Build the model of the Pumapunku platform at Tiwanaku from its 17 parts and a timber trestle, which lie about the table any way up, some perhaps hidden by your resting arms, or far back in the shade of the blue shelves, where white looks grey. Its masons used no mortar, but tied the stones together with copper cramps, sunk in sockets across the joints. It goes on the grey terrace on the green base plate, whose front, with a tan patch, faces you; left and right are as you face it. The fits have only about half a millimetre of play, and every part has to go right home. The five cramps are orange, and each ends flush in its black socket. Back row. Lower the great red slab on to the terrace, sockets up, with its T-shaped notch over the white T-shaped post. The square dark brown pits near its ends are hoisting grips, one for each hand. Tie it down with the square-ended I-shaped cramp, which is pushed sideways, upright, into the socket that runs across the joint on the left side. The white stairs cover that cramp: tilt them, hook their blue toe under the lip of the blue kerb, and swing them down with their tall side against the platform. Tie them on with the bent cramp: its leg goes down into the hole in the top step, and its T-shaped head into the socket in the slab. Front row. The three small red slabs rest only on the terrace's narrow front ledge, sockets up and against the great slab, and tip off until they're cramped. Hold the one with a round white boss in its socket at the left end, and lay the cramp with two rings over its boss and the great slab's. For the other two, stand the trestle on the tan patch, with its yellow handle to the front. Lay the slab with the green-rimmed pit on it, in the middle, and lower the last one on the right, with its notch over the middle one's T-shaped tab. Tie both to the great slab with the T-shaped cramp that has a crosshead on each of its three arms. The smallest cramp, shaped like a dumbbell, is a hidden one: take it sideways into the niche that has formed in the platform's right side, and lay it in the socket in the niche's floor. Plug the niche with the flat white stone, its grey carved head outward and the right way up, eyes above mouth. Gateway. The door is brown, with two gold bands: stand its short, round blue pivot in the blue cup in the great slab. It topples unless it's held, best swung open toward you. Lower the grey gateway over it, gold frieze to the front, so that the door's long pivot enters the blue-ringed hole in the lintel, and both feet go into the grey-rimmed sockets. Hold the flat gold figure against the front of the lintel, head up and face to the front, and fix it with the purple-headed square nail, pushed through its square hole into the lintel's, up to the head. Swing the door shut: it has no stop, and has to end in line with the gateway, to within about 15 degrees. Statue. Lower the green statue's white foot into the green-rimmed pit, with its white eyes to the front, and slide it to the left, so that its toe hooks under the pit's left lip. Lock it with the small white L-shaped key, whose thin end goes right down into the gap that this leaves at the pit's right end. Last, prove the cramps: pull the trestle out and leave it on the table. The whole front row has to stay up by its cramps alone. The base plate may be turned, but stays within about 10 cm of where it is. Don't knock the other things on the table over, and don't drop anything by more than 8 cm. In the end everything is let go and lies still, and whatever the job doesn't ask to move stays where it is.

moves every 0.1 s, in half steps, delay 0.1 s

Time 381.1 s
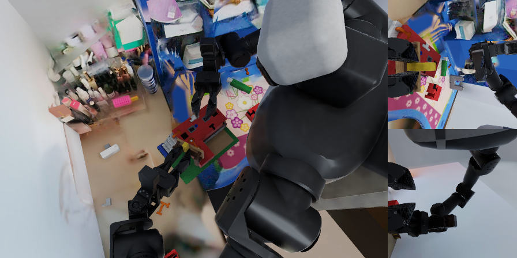C570 R504675324479478405403519516022e595659404 L494699307550528582586485452014e487628193

R549566583480532474500 L574496575529478452490e549618522
R557580568491524469500 L569496579531476451490
R555578542501516466500 L566504574528478453490
R553576516507508465500e551468508 L565508568523480457490
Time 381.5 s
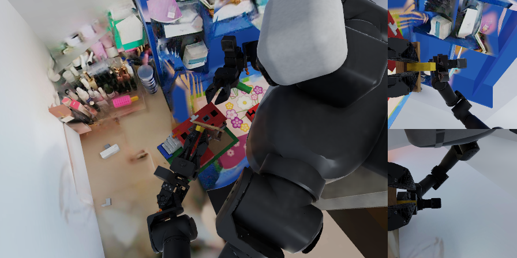C570 R513687340456472415414538532022e609657403 L508697323539492592585464461014e496649199

R525538487505502479500e527486500 L553508552516486470490
R494504470501500493500 L541506537512490479490
R488492477 L518504518505494488490
R497496490 L510504506
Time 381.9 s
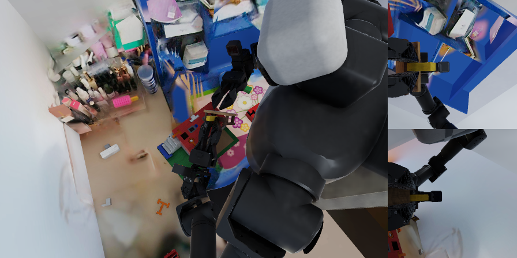C570 R517694338451481415420548535022e614654403 L517698332527475593580452464014e506664206

hold
hold
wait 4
R487496484
R477492467
